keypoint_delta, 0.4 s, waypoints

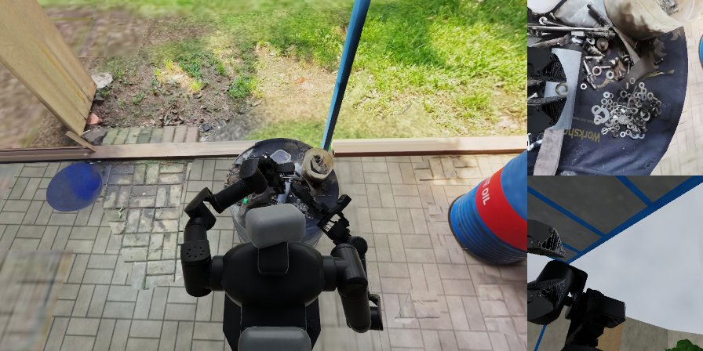R 99 1001 496, -70 -42 58, -20 89 41, 27. L 73 1250 597, 43 90 -8, -18 0 -98, 16. Camera 1316, -2 88 48, 100 2 0

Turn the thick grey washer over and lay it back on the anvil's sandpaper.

R500500500501496498499504502 L498506501501500505499500497
